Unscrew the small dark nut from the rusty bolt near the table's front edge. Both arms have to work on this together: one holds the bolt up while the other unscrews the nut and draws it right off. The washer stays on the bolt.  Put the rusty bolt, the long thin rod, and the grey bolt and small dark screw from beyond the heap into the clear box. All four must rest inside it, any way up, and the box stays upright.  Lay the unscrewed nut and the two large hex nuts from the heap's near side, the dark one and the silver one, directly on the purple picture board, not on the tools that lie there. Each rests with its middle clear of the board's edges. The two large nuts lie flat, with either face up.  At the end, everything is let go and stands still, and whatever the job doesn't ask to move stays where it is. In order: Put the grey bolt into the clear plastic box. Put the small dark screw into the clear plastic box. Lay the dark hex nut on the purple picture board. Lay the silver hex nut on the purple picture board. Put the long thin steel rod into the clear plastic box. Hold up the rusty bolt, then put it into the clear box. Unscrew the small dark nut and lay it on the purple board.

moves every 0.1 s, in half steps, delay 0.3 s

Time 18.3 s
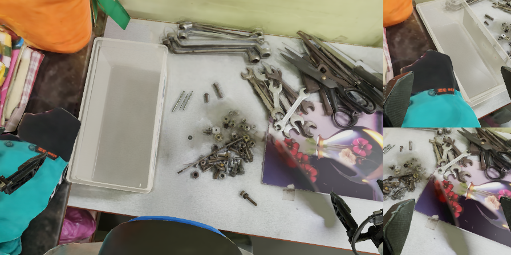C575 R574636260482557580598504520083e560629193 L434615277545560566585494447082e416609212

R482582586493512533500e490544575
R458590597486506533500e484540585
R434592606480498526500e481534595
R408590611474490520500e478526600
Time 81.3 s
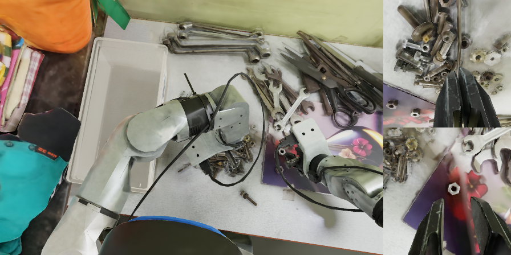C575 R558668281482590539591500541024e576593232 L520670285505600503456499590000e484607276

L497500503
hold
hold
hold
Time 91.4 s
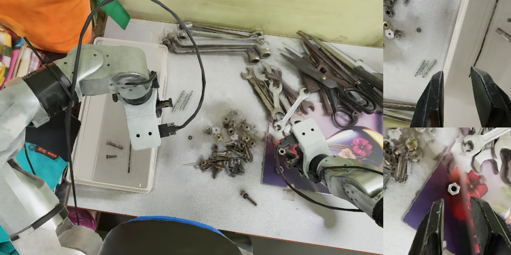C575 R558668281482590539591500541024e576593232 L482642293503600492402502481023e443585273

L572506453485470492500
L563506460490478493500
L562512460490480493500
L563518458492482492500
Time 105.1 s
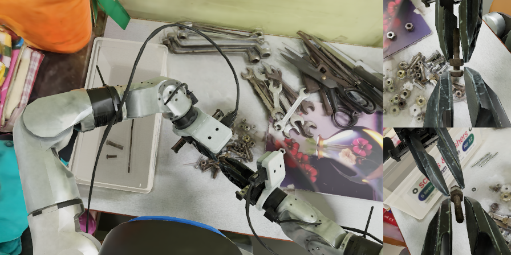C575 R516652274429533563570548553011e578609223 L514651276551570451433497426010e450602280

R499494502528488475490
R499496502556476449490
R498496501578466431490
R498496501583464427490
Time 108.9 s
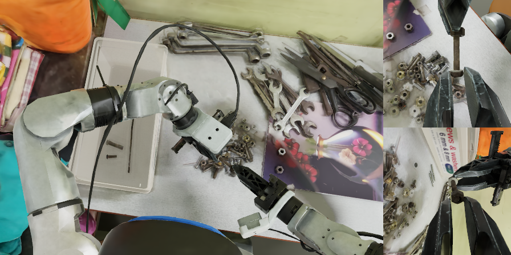C575 R522647270432530567476405519011e578599220 L514651276551570450432497426010e450602280

R535522501479514491490 L480490510507510502491
R537528506475518490490 L473486514509512504491
R533524505476516490490 L478490512509510504491
R533524507478516489490 L478490512509510504491
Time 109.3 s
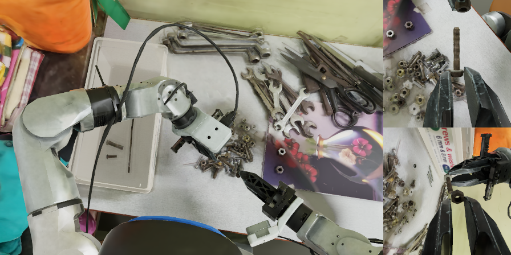C575 R524645267431530566478405521011e577594219 L513651277550571451432497426010e450601280

R536524509476516490490 L477488513509510504491
R538526510475518490490 L471486516509510504491
R538524508479516491490 L477488513507508504491
R538524508478516489490 L478490512507510504491
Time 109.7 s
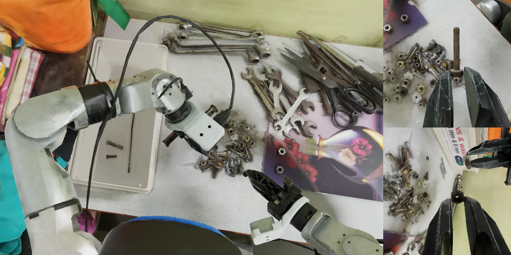C575 R528647268437540567478409534011e576591218 L509649279546575452428499430010e448599279

R540526508476516488490 L477488513509510504491
R544526509474518489490 L471488516510510506491
R540522508479516491490 L477490513507510504491
R540522508478516489490 L477490513507510504491
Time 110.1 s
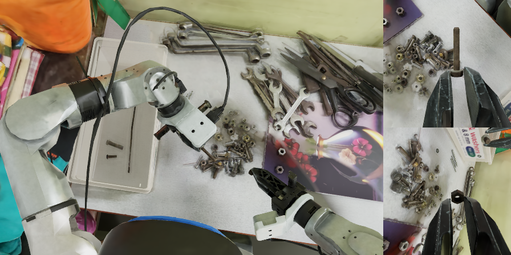C575 R532650269443549566478414546011e576590218 L505647281541578453425500434010e447598279

R540524508476516490490 L475488515509510504491
R544524509474518489490 L471486516512510505491
R540522508478516489490 L477490513509510504491
R540520508478518489490 L477490513507510504491
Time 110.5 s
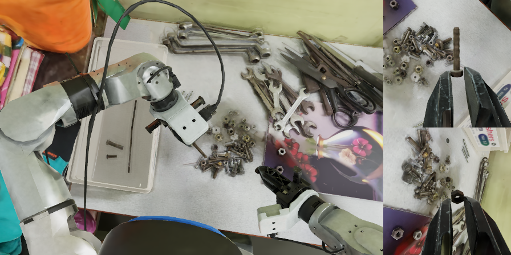C575 R535652270448558563480420557011e576589218 L501646283536582455421501438010e446596278

R541522507476518490490 L473490516508510506491
R546524508475520490490 L470488519510510506491
R541520507479516491490 L475492515509508504491
R538520508479516491490 L477492515509508504491
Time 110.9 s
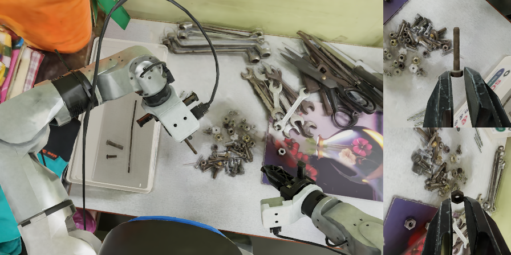C575 R539655271454567559482429567011e576588218 L496644285532585457418502443010e444595277

R538522508477516492490 L475492515510510506491
R542524509476520490490 L470490519510510506491
R540520508481518491490 L475492515509510504491e501482496
R540518508479518491490 L475492515509510504491e501480496
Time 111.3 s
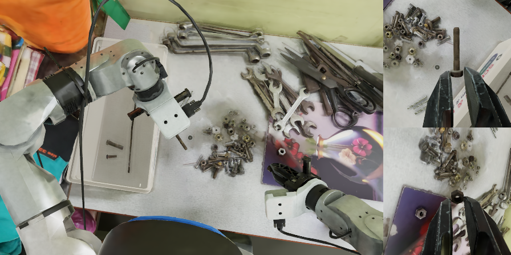C575 R543657272460575553485438577011e576589219 L492643288527588460415502447011e443594276

R541520507476518490490 L473496514508510506491
R544520509475518490490 L471498514505508505491
R540518508479516491490 L475496513507506504491
R540518508479518491490 L473496516509508504491
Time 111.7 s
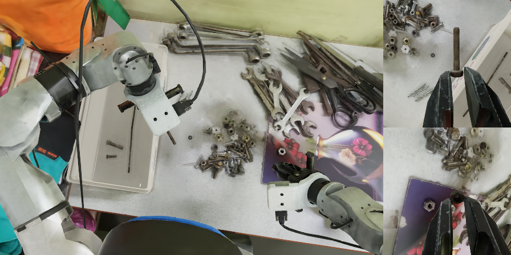C575 R547660272466582547489447584011e576590220 L487642290521591464412502453011e443592276

R540518508479518491490 L471496516510510506491
R541518507476520490490 L468496519510510506491e503484497
R537516506479518491490 L473496516508508506491e506482498
R539516506479518491490 L475498513505508505491
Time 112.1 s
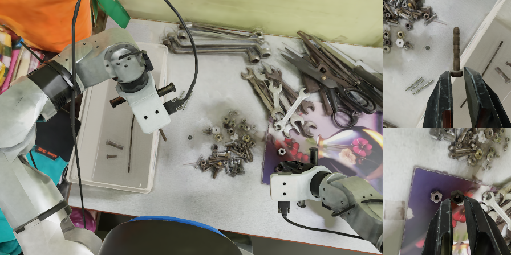C575 R550663273471588538493458591011e577593222 L483641293518593467410502457011e442591275

R539516506479518491490 L476502511505508503491
R540514508479518491490 L475500513507510504491
R537512506479518493490 L471502514508508506491
R535512507481518493490 L473502514506506507491
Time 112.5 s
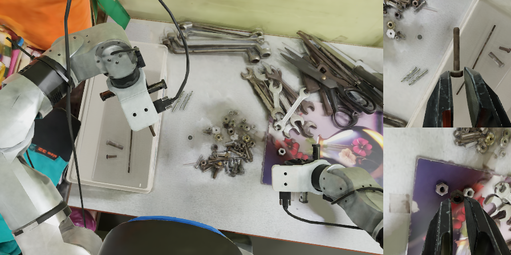C575 R554667274477593530498469595011e577595224 L479641295513595471408501462011e443589275

R533510507484516494490 L474500511505506505491e506486498
R531508506484516494490 L476500511505506505491e510484499
R530508504484514494490 L480500510505506503491
R528506505486514496490 L485502506
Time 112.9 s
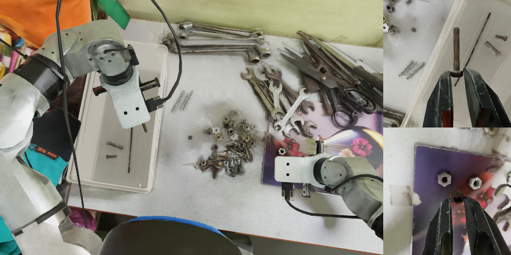C575 R557669274481596521504479598011e578598227 L474641297509596475406500466011e442589275

R526506503488514495490 L488500508503504503491
R523504502488512495490 L488500508
R521504502489512497490 L486502508503502503491
R521504502489512497490 L485502506503504503491e508488500
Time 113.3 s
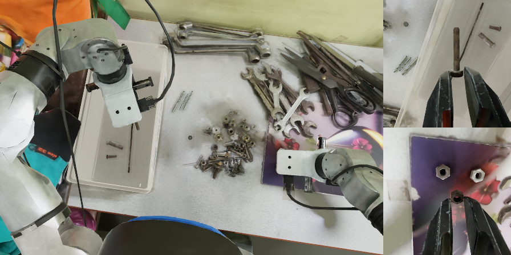C575 R560671275484597515508486599011e577601229 L471641299507597477405500470011e443587274

R521504502491512496490 L485502506503504503491e510488499
R521502502491510496490 L485500506503502503491
R521502502491510496490 L489500505502502501491
R521502502489512497490 L490498507
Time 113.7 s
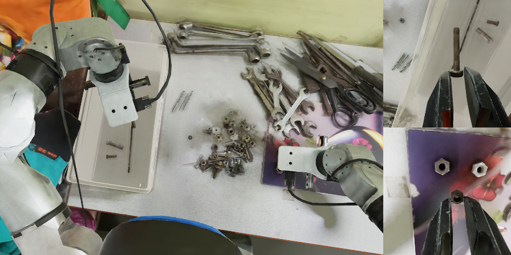C575 R561672275485598511511491599011e577602231 L470641300505598479404499472011e443587274

R521504502489512497490 L486498510505502503491
R521504502489512497490 L486500510505502505491
R521502502491510496490 L484500509504502505491
R521502502490510494490 L484500509503502503491
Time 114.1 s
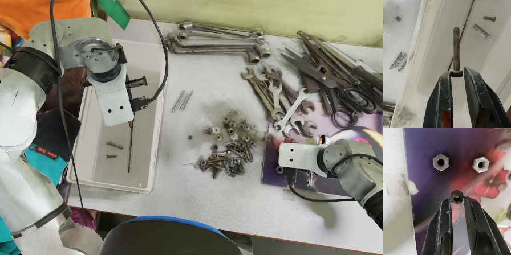C575 R563673275486599507513495599011e577603232 L468641300504598480404499474011e444586274

R518500503493510496490 L487500506
R515498502495508497490 L491500505
R515496500495508497490 L495500504
R513496501498506499490 L494500502
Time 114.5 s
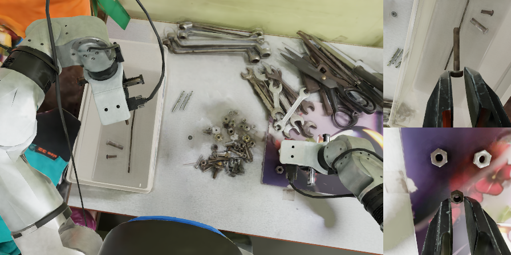C575 R564675276487599503516499599011e577604234 L467641302503598482403498475011e444586275

R513496503498506499490
R511496503498506499490
R509496502
R503496503
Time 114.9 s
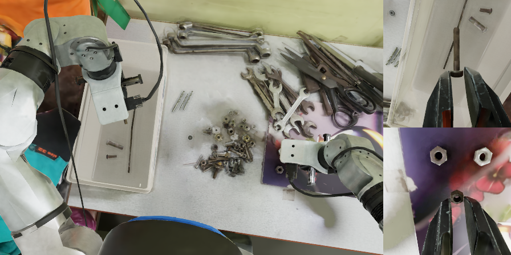C575 R565675275488599502517500598011e576605234 L466641302503598483403498475011e444587275

R501498502
hold
hold
hold
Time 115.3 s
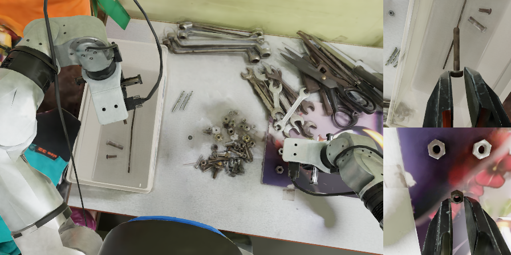C575 R566675275489599501519501598011e576605234 L466641302502598483403498475011e444587275

R500512500
R500522500
R502522499
R503518495
R505516495
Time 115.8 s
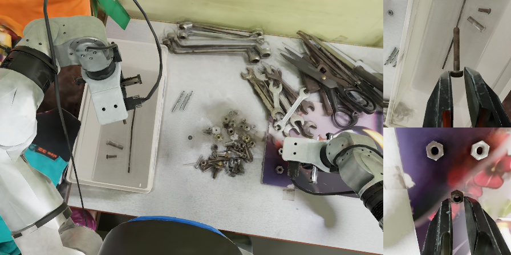C575 R566675276488599501520501598011e576605235 L465641302502598483403498475011e444587275

R503514495
R505512495
R505510495
R502508493
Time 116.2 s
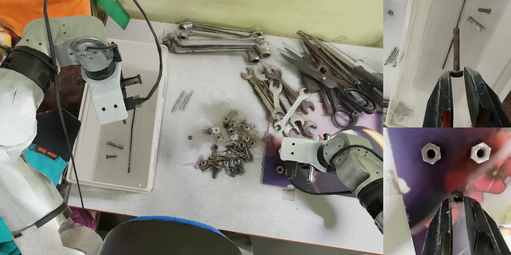C575 R565678276488599502520501598011e576607235 L465641302502598483403498475011e444587275

R502506493499498498516
R502504493499498498516
R502504493498498499511
R504504493
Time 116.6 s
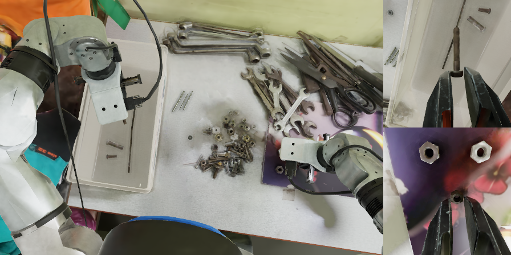C575 R566678277488599502520501598012e576607236 L465641302502598483403498475011e444587275

R503504495
R501502496
hold
R499488498
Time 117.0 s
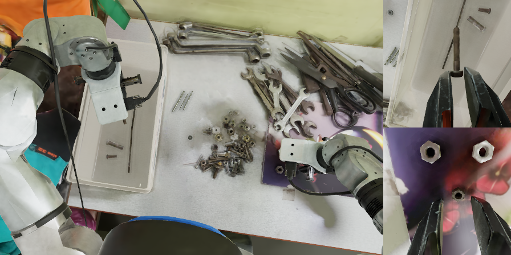C575 R566679276488599502520501598025e576607236 L465641302502598483403498475011e444587275

R502476499
R499466502
R497462505
R495462505
